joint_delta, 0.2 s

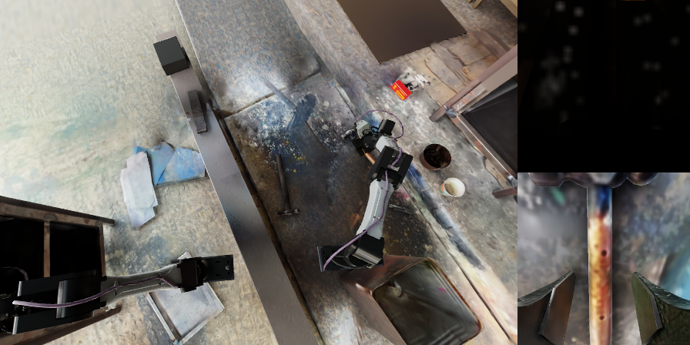R joints -30 188 142 -21 -19 -58, 506 -514 105, 47 9 -88, 48 -86 17, 60. L joints 94 129 78 32 -8 -7, -63 855 454, -21 93 -31, 97 24 7, 24. Camera 40 44 1271, 31 -1 -95, -9 -100 -1

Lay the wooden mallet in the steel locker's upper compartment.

R500504502498501500501 L501510514482476497476
